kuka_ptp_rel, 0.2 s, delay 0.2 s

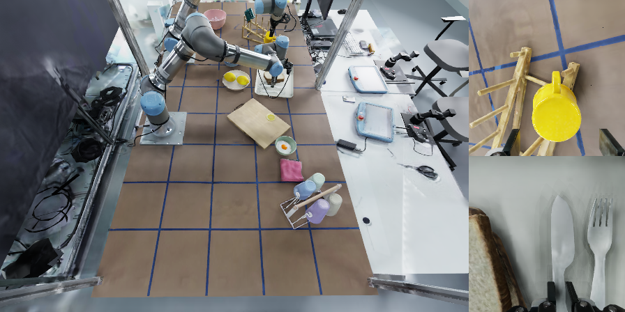R joints 107 -42 67 -115 -91 25, 695 -12 30, -1 0 -100, -14 -99 0, 14. L joints -85 -125 -79 -63 120 18, 709 435 148, 0 51 -86, -21 -84 -50, 78. Camera 423 -1126 1010, 1 49 -87, 100 0 1

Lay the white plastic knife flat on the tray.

R: PTP_REL {A1 0.00, A2 0.13, A3 0.06, A4 -0.19, A5 0.00, A6 0.00}
R: GRIP(0.4)
L: GRIP(77.6)
